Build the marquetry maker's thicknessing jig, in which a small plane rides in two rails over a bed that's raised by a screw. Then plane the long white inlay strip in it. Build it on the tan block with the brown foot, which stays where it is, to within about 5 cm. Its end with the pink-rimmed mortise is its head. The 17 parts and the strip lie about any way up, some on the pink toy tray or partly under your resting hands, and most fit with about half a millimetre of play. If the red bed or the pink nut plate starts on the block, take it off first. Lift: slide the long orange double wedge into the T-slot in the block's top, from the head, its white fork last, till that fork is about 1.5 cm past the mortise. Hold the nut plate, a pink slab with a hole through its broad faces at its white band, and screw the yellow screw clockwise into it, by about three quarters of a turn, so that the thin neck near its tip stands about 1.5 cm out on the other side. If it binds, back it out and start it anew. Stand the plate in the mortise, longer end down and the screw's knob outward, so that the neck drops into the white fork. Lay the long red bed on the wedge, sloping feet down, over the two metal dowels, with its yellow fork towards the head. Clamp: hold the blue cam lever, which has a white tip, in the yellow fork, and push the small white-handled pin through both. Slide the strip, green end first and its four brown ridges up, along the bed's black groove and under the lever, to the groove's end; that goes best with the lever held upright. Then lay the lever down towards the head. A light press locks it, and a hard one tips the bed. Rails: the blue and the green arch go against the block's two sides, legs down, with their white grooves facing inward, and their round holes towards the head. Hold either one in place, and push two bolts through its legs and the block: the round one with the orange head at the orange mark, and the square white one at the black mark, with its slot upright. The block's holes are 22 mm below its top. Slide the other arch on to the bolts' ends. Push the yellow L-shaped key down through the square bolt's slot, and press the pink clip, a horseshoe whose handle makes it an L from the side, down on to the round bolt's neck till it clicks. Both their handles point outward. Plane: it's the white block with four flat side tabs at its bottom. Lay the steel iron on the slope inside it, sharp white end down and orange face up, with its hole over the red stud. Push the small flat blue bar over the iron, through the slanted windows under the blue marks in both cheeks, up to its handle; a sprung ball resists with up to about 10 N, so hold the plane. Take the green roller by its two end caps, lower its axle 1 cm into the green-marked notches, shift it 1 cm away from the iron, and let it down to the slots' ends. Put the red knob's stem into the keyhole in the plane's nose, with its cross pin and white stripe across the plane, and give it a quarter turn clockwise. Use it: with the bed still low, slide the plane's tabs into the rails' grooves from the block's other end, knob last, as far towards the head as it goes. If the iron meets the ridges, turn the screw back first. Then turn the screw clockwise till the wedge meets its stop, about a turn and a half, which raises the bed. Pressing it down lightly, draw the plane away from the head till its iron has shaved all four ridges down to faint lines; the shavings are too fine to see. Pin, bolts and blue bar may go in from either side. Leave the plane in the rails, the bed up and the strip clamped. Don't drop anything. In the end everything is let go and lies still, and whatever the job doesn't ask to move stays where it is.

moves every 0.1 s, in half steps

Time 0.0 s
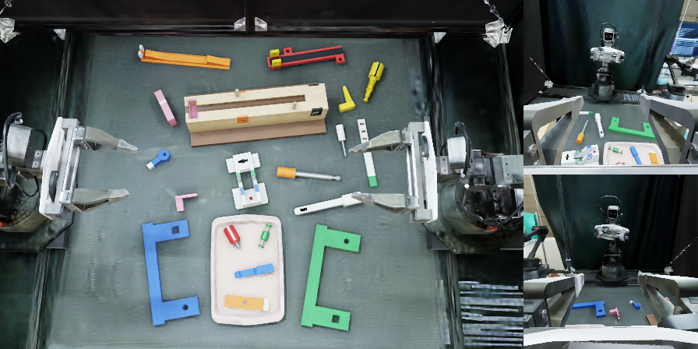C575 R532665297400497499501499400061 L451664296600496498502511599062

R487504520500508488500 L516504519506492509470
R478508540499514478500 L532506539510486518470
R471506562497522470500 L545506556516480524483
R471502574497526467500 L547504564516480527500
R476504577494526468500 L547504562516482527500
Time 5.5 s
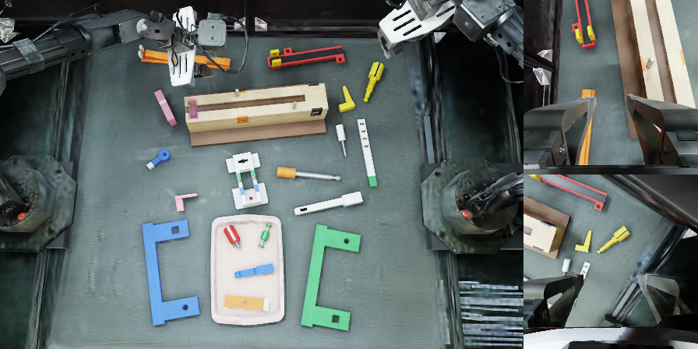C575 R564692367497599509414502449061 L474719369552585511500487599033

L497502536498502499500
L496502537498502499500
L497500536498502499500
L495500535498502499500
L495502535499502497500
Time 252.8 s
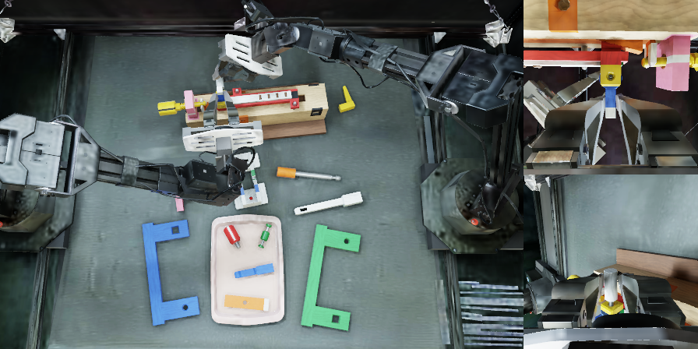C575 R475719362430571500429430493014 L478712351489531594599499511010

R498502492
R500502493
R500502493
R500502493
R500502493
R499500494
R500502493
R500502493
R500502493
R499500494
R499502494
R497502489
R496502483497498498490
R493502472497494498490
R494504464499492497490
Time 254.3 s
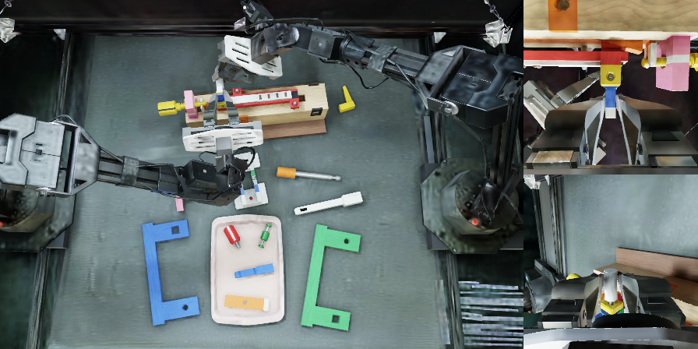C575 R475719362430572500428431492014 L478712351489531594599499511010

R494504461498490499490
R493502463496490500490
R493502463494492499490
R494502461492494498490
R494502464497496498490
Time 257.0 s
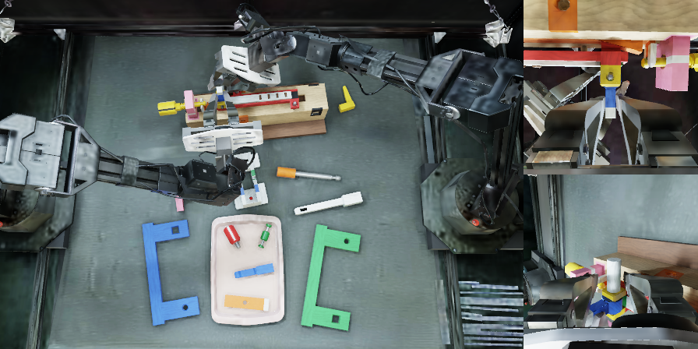C575 R474720356431572497428431490028 L478712351489531594599498512010

R505498526499508502500
R505498526499506502500
R521482527499506502500 L498500499501500487491
R536466529500506500500 L497500498504500474491
R554452531503504499500 L494500499505502465491
R563440539504504500500 L494500499504502463491
R575440546507502497500 L494500499504502463491
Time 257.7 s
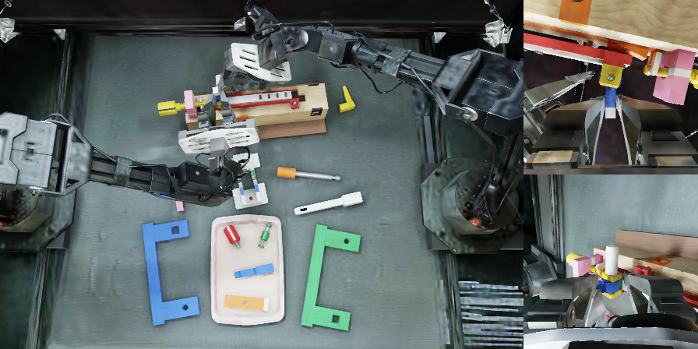C575 R480714354433574494427433487028 L476712351495530595597477512010

R585442552510498492500 L494500499505502465491
R579452558510502492500 L497500498502502473491
R584456566511504490500 L498500496503502476491
R592458568512504488500 L497502498504502474491
R587462565512504488500 L498502496504502474491
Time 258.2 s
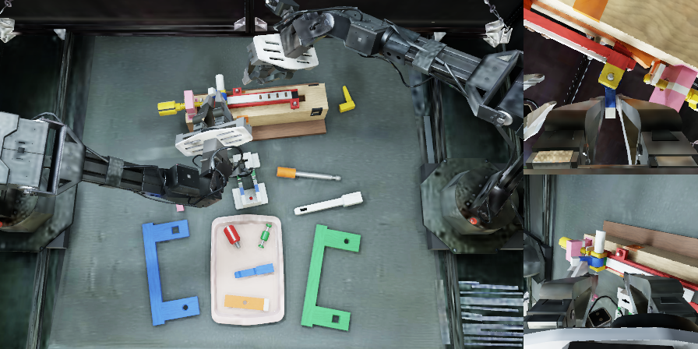C575 R494706355440580493423441475028 L475712351502528596589456511010

R590464567512506488500 L496502495504502470491
R597466564511504486500 L496502495505502465491
R593468562511506486500 L498502496505502461491
R585474560509508485500 L495504497505502461491
R579478555508510486500 L495504497505502461491
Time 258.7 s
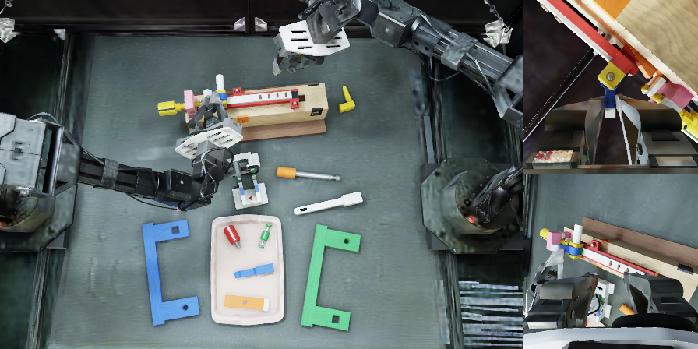C575 R508701358451587495419452467028 L474713351509523597573433509010

R578480553507510488500 L498504496505502461491
R580478554507512488500 L498504496505502461491
R581478555507514488500 L498506496505502461491
R582482553508512486500 L498506496507502466491
R583484551507514485500 L498506496507502469491
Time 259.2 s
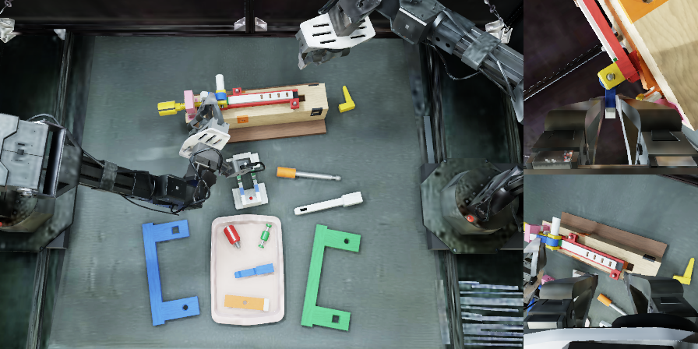C575 R521698360461592498415463463028 L473715351515517597550414508010

R584484550507514485500 L500504496504502482491
R586484548507516485500 L503502495502504492491
R587486546507516485500 L502500497
R585486545507516485500 L502500497
R586488544505516484500 L502500497
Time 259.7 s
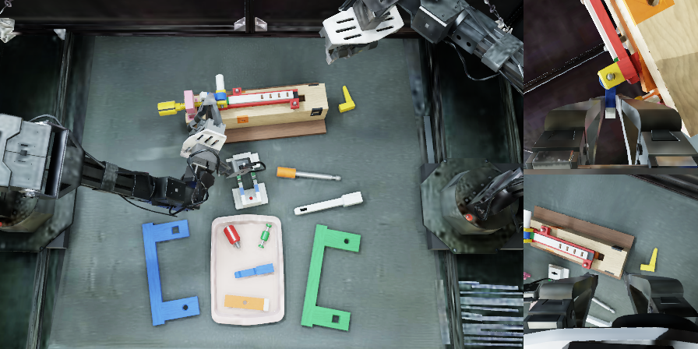C575 R534695362473596502411476461028 L472715351516515598546411506010

R587488542506518483500 L502500497
R586490539506518483500 L502500497
R585490538505518484500 L502500497
R583490537504518486500 L502500497
R581492536506520487500 L502500497
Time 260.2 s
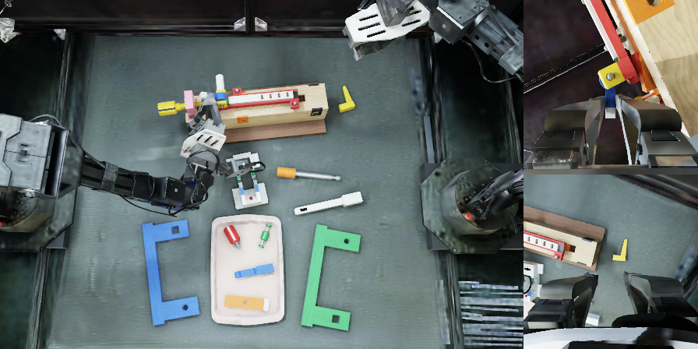C575 R547693363485599506408488463028 L472715351516515598545411506010

R563494532505518491500 L502500497
R558496531505518491500 L502500497
R557496530502516492500 L502500497
R557496530502518492500 L502500497
R550498529501518494500 L502500497
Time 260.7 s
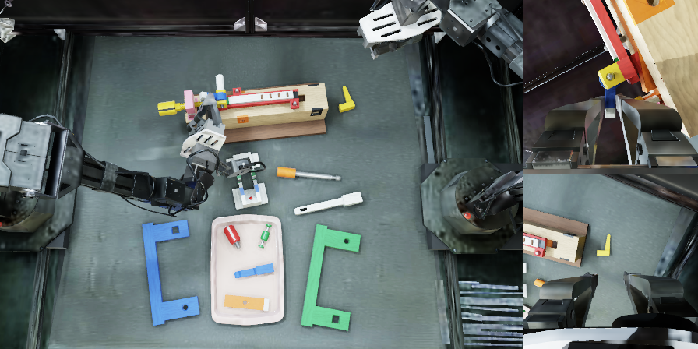C575 R555692363492599508407495464028 L472715351517515598545411506010

R544498527503516495500 L502500497
R544500527503516495500 L502500497
R543498529502516497500 L502500497
R543498529502518497500 L502500497
R544500527502518497500 L502500497
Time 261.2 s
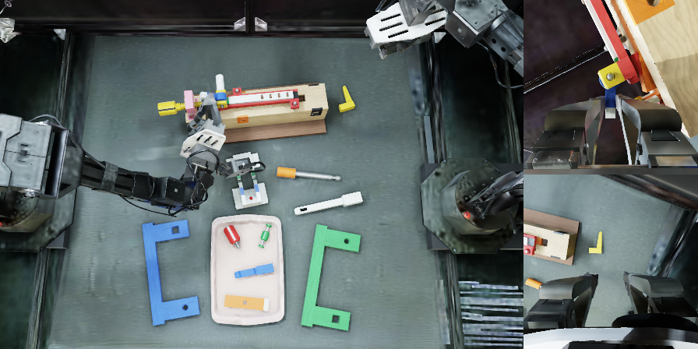C575 R559691363495600508406499465028 L472715351517515598545411506010

R540500527502516497500 L502500497
R534500528502516497500 L502500497
R528500527503516499500 L502500497
R525500527502514501500
R525500527502514501500
R524500529502516501500
R524500529502516501500
R524500529502516501500
R524500529502514501500
R524500529502514501500
R524500529502516501500
R524500529502516501500
R524500529502516501500
R524500529502516501500
R524500529502514501500 L501500498500500500514
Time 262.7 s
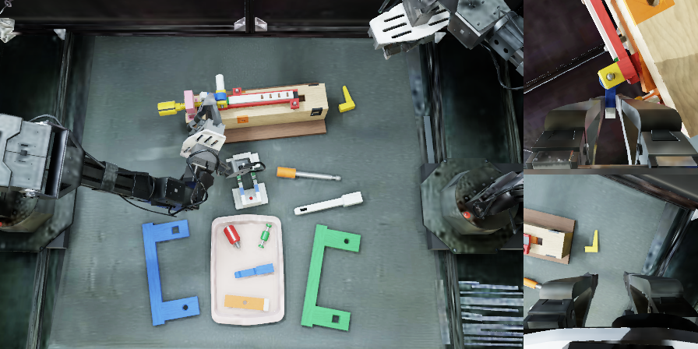C575 R560691363497600509406500465028 L472715351517515598545411506011

R524500529502514501500 L501500498500500500511
R524500529502516501500 L501500498500500500508
R524500529502516501500 L500496500
R524500529502516501500 L500496500
R524500529502516501500 L500494500
R524500529502514501500 L496490479
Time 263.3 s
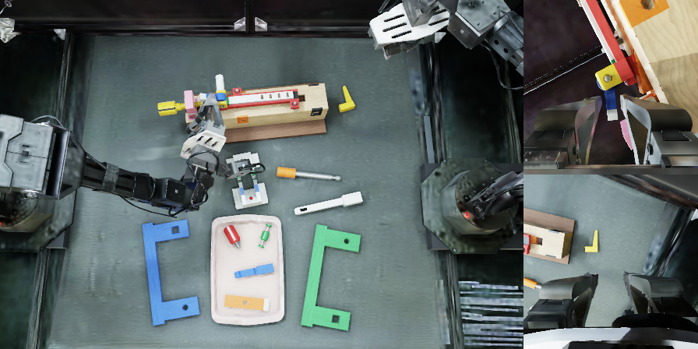C575 R560691363497600509406500465028 L472716350517515597546411506020

R524500529502514501500 L493488458
R524500529502516501500 L498466442499502494500
R524500529502516501500 L502446440496502488500
R524500529502516501500 L495424455488492481500
R524500529502516501500 L489414468479484477500
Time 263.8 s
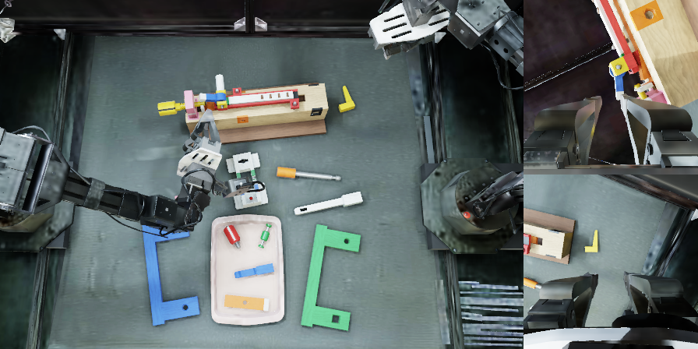C575 R560691363497600509406500465028 L472710339516519597541410511020

R524500529502516501500 L481426488472476480500
R524500529502514501500 L476444501469472486500
R524500529502514501500 L472464511469470490485
R519500523502512501500 L470474522466468493485
R513502520502510501500 L471482524465468495494
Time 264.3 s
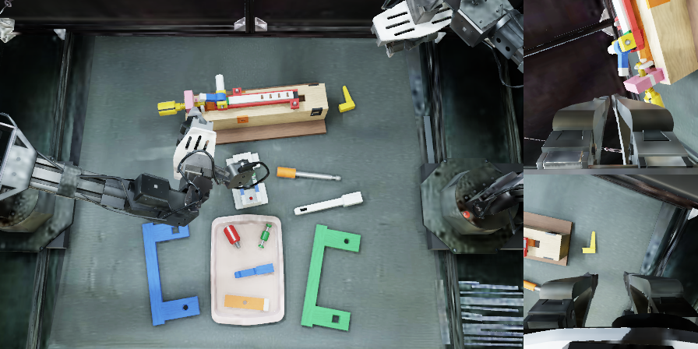C575 R561691364497600509405500467028 L466703338498541591532414540002

R513502520500510500500 L474488524465468495500
R513502520500510500500 L478492520464470494500
R515502518500510500500 L481492519464472494500
R513502520502510501500 L486494519462474493500
R513502520502510501500 L487494518462476493500
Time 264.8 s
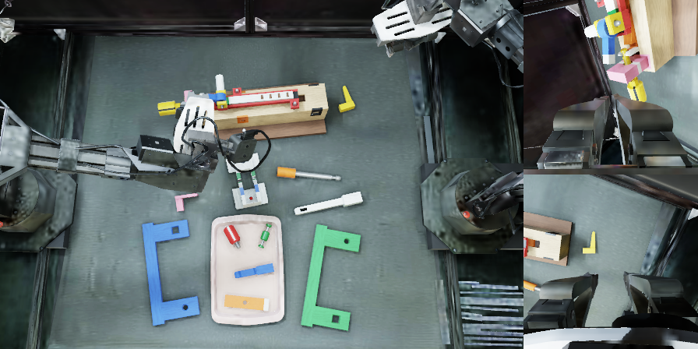C575 R561691364497600509405500467028 L461706341480564574522429567001

R513500520502510501500 L492494516461478490500
R515500518500510500500 L496494514461478488500
R515500518500510500500 L503492514460480485500
R515502518500510500500 L508492514460482485500
R513502520502510501500 L512492515461484483500
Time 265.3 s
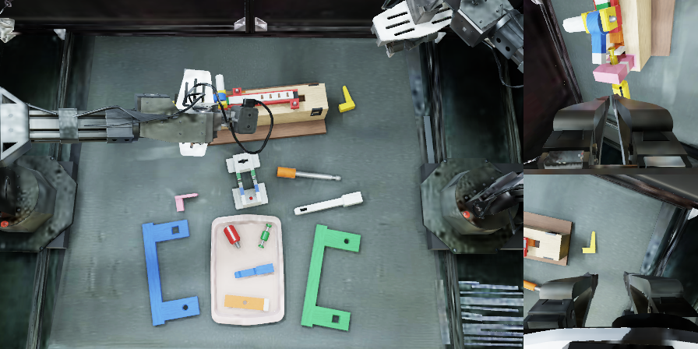C575 R561691364497600509405500467028 L460709343475585547507453588001

R513502520502510501500 L516492517462484481500
R513500520502510501500 L520492517461486479500
R515500518500510500500 L522494521461488479500
R515500518500510500500 L527492524464490475500
R515502518500510500500 L533490527464490471500
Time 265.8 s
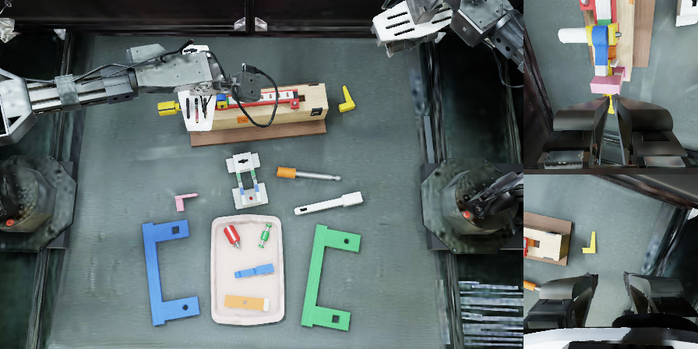C575 R562691364497600509405500467028 L463709345483597517493481598001

R513502520502510501500 L537494528468492468500
R513502520502510501500 L537502528472494469500
R513500520502510501500 L530510521483496478500
R513502520500510500500 L519514514491498485500
R513502520500510500500 L515510509497500489500
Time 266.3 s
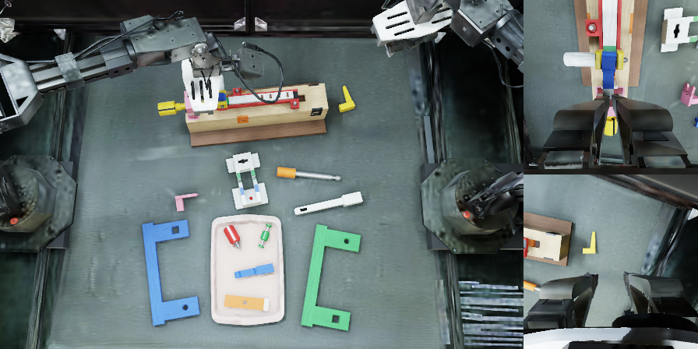C575 R561691364497600509405500467028 L469713348497600501487499599001

R515502518500510500500 L507510507500502493500
R513502520502510501500 L502510508
R513502520502510501500 L500506507
R513500520502510501500 L499506509
R515502518500510500500 L499508509
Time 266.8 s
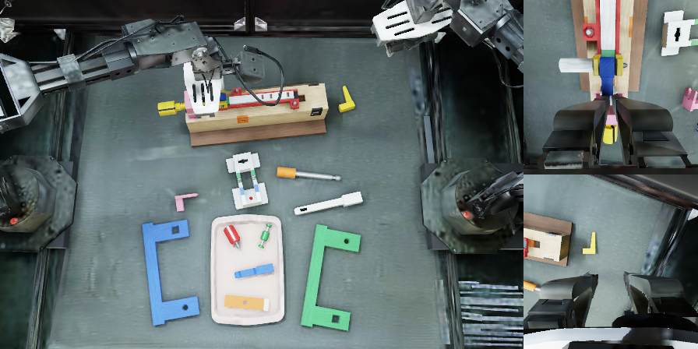C575 R561691364497600509405500467028 L469715348499600501488499599001

R515500518500510500500 L499512509
R515500518500510500500 L499514509
R515502518500510500500 L500512507
R513502520502510501500 L500510507
R513502520502510501500 L500510507
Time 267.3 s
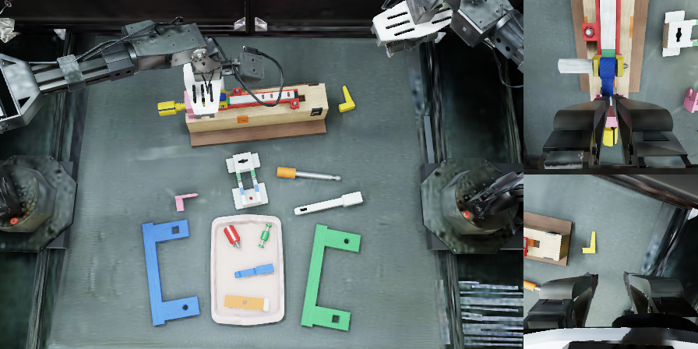C575 R561691364497600509405500467028 L469716348499600501488499599001

R513500520502510501500 L500510507
R513502520500510500500 L500508507
R513502520500510500500 L500508507
R515502518500510500500 L500508507
R513502520502510501500 L500508507
R513502520502510501500 L500508507
R513500520502510501500 L500508507
R515502518500510500500 L500508507
R515502518500510500500 L500508507
R515500518500510500500 L500508507
R490500524503502502525 L500486507
R466502528505494503525 L499466509
R440502529507486504514 L487450518499496497500
R423506525506480506500 L478440529500492496500
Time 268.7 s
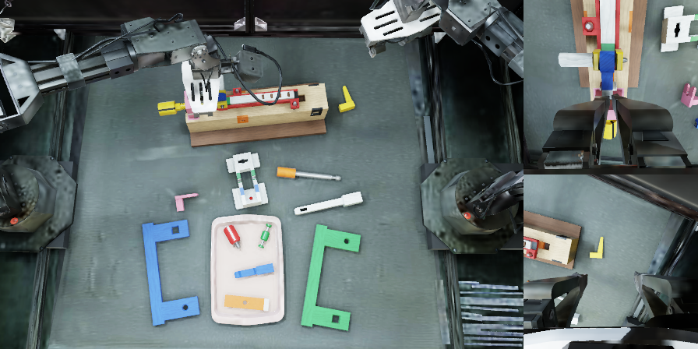C575 R554691365495599511408499460053 L467714348496600500487500599001

R436504524504484505500 L478438531502492492500
R437506522504486505500 L467434538504488490500
R435506521506486506500 L458434542505486489500
R433506517506486506500 L448434546506484490500
R429508513505484508500 L440440543505482491500
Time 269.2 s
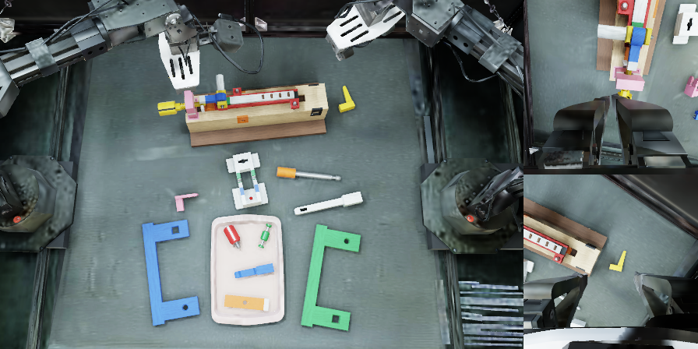C575 R538692365490599512417498445053 L459704356499600501477499597001

R424508509505482508500 L436446538504482493500
R428508510505484508500 L437450534504484493500
R432508507505486508500 L432454533504482493500
R435508507505486508500 L426456532505480491500
R449506511506490506500 L437462527504484493500
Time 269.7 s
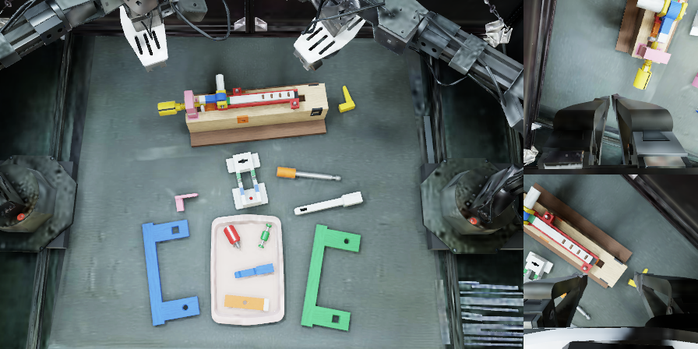C575 R523694361484598512427496431053 L445697362501600502463498593001

R452508510504492505500 L443468524504486493500
R450506509503492507500 L445472520504486493500
R447508505505490508500 L447474517506486494500
R445508501505490508500 L450478516505488496500
R444510499505488508500 L455482512505488496500
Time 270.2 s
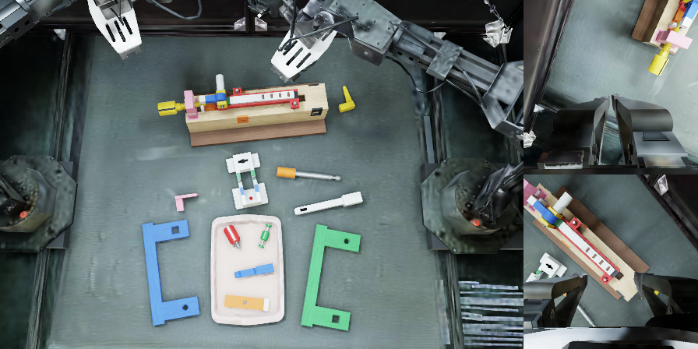C575 R511697357479597512437496423053 L434694365503600504454498589001

R443510498505488508500 L455484512503488495500
R445510497505490508500 L455484512505488496500
R444510496505490508500 L456486510505488496500
R445512494503490507500 L457488509505490496500
R443512493503488507500 L460490508506490494500
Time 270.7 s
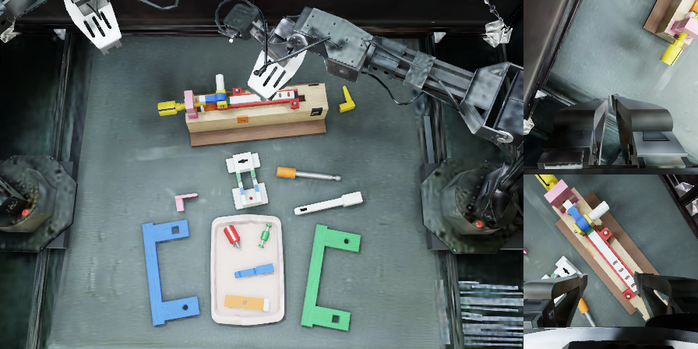C575 R499700350475596511448496415053 L425693366503600505446497584001

R444512491502488508500 L460492508505488496500
R445512490504490509500 L461492506505488496500
R445512487504490509500 L459494505505490496500
R445512487504490509500 L461494506505490496500
R446514485504490509500 L474494505504492498500
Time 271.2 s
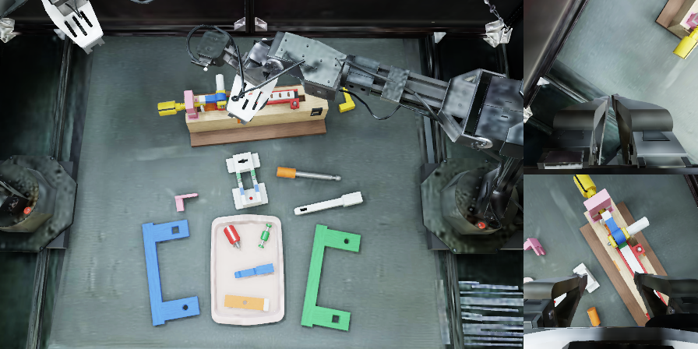C575 R487704341470595508460495409053 L417693367504600507440497580001

R446514485504490509500 L487494506
R447516484502490508500 L495494504
R446516481502490508500 L497494505
R447518479502490508500 L497492505
R447516479504490509500 L497492505
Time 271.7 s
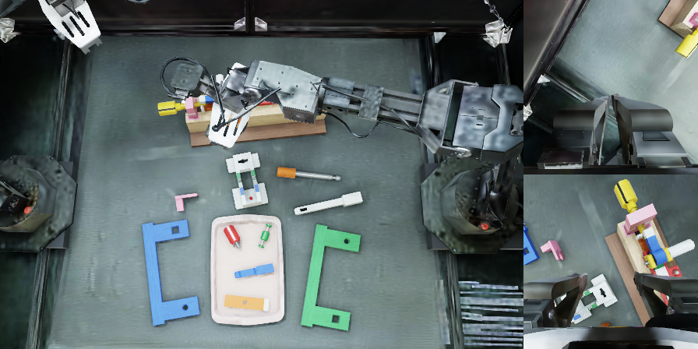C575 R476708331466594506472496404053 L416693366504600507439496579001

R448518477504490509500 L499492506
R449518476504490509500 L497492505
R449520476502490508500 L497492505
R449520476501490510500 L497492505
R450520474501490510500 L497492505
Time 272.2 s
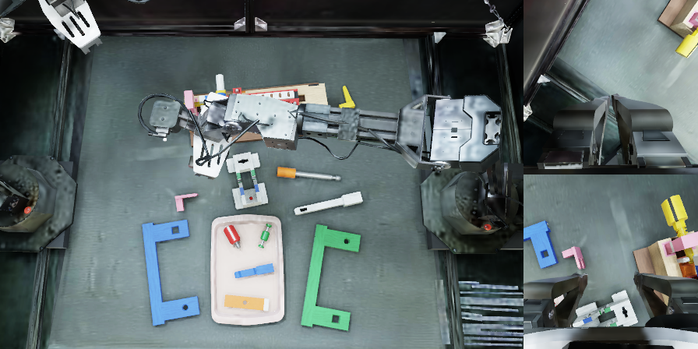C575 R467715319462592502486496401053 L416693367504600507439496579001

R451520472503490511500 L497492505
R451522470503490511500 L500494504
R452524468503490511500 L500494504
R453524466501490510500
R454526467501490510500
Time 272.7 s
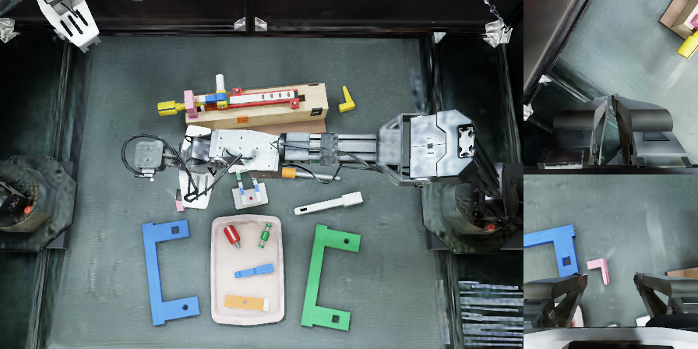C575 R458722305458591498499497400053 L416692367504600508438496579001

R457524467501492510500
R458524469500492512500
R459526468500492512500
R460524470501492510500
R470514488500498507500
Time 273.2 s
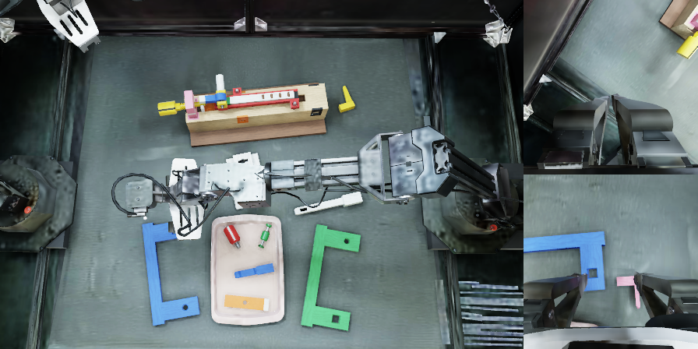C575 R453730291456589494511498401053 L416692367504600508438496579001

R471508494499498509500
R472510499499500509500
R473510502499500509500
R476506501500500507500
R479498511500502507500
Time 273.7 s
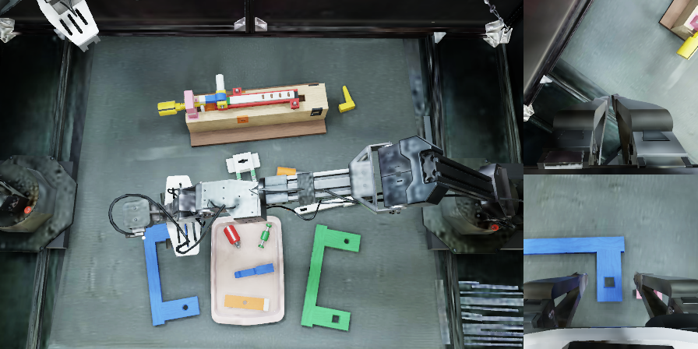C575 R450734284454589492516499401053 L416692367504600509439496579001

R480496513500504507500
R478496520500504507500
R478496517499504506500
R480498518499504506500
R481496516499504506500
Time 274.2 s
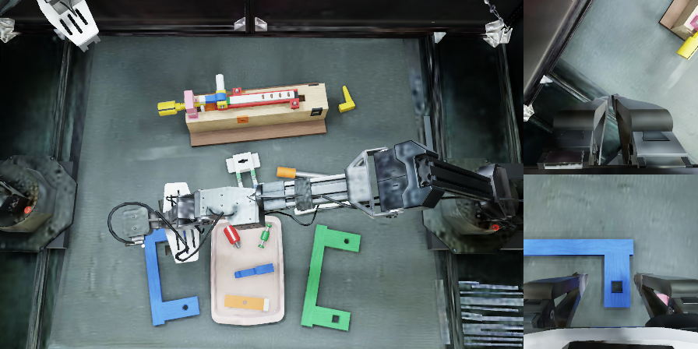C575 R449737282454588491518499402053 L416692367504600509439496579001

R481496516500504507500
R481492519499504506500
R483490524499506506500
R482488529499506506500
R483488532499508506500
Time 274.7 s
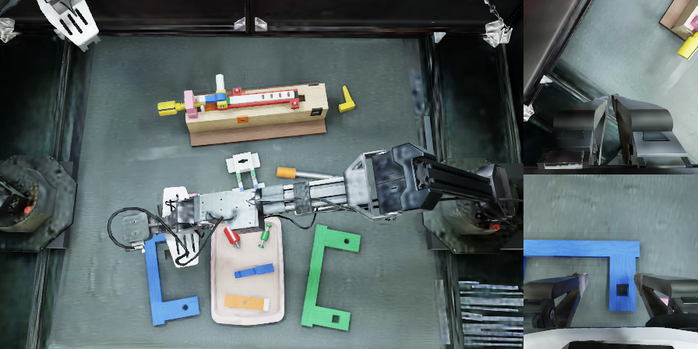C575 R449737280453588490520499402053 L416692367504600509439496579001

R483490532499508506500
R486490531500506504500
R486490531500506504500
R486490531500508504500
R486490531500508504500
R486490531500508504500
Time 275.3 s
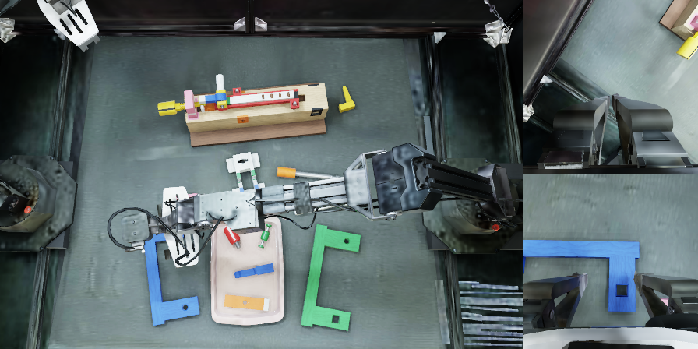C575 R449737280453588490520500402053 L416692367504600509439496579001

R487490529498508503500
R486490531498508503500
R485490528497508505500
R484488530499508506500
R486488531499508506500
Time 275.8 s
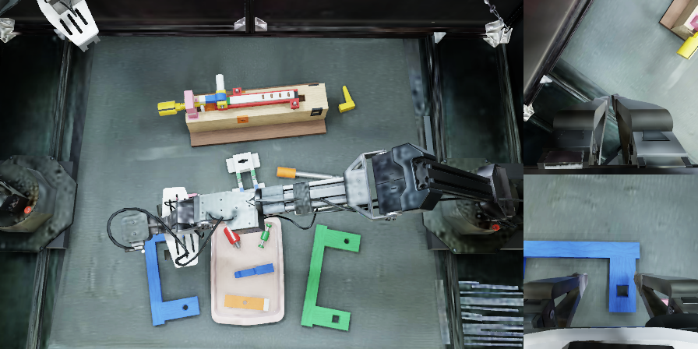C575 R449737280453588490520500402053 L416692367504600509439496579001

R487490532498508503500
R488490530498508503500
R488490530498508503500
R487490532500506504500
R487490532500506504500
R487490532498508503500
R487490532498508503500
R487490532498508503500
R486490531500508504500
R486490531500508504500
R486490534500508504500
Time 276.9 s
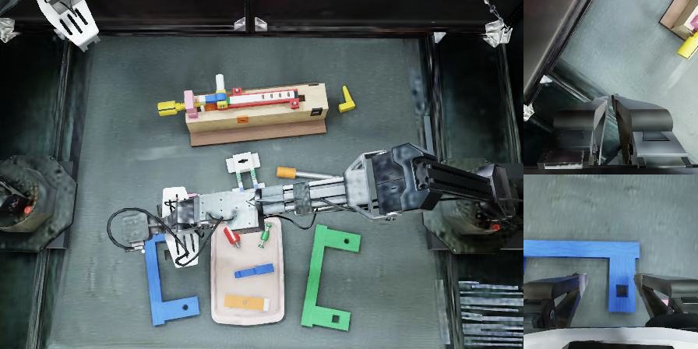C575 R449737280453588490520500402053 L416692367504600509439496579001

R486488531498508503500
R486490531498508503500
R486490531498508503500
R486488531499508506500
R486488531499508506500
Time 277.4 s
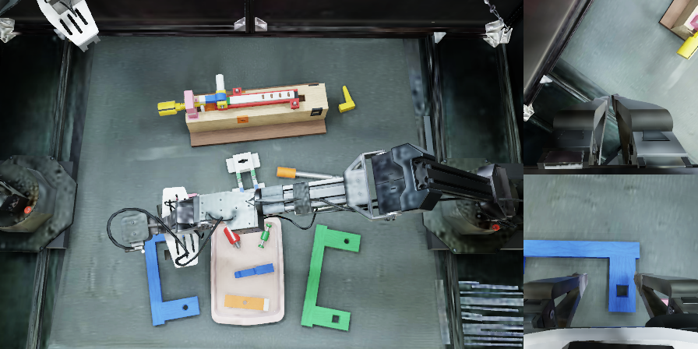C575 R449737280453588490520500402053 L416692367504600509439496579001

R486488531497508505500
R488490530498508503500
R488490530498508503500
R487490532498508503500
R487488532500508504500
R487490532500508504500
R488490530498508503500
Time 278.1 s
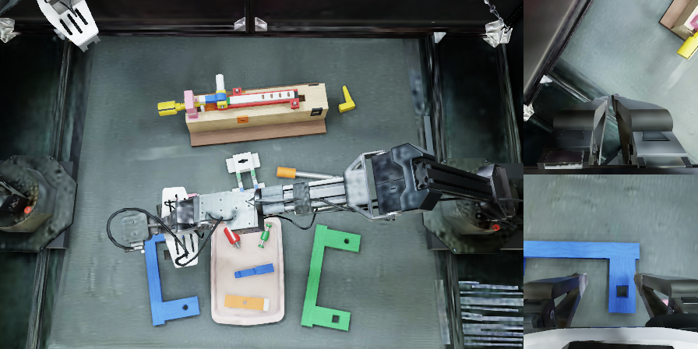C575 R448737280453588490520500402053 L416692367504600509439496579001

R488490530498508503500
R488490530498508503500
R488490530498508503500
R487490532500508504500
R486488531500508504500
R487490532498508503500
R487488532498508503500
R487488529498508503500
R486488531499508506500
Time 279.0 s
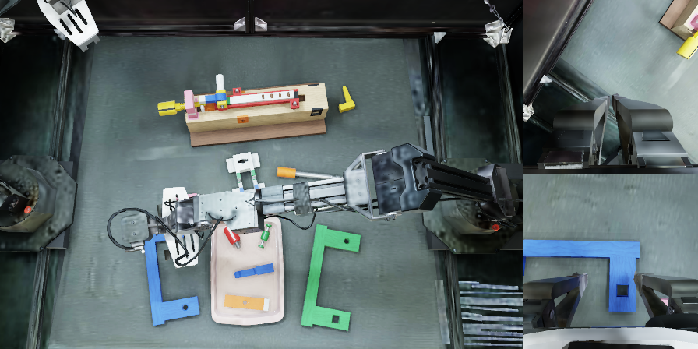C575 R449737280453588490520500402053 L416692367504600509439496579001

R485488533499508506500
R486488531499508506500
R488490530498508503500
R488490530498508503500
R490492531498508503500
R490492531498508503500
R488490530498508503500
R488490530498508503500
R488490530498508503500
R483496543499510506500
R475500555499512506500
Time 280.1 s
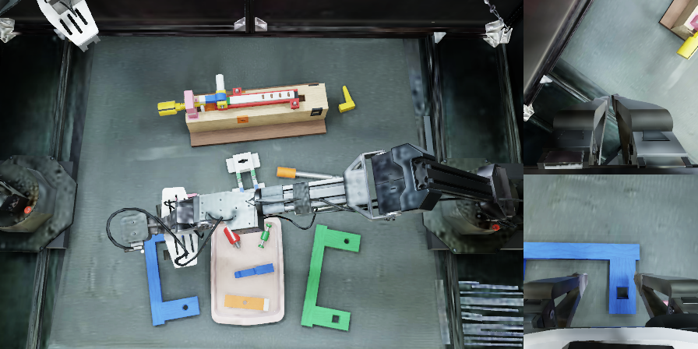C575 R448737280452587490520500402053 L416692367504600509439496579001

R477500556499512506500
R476506554499512506500
R475506553499512506500
R475508548499512506500
R478504547499512506500
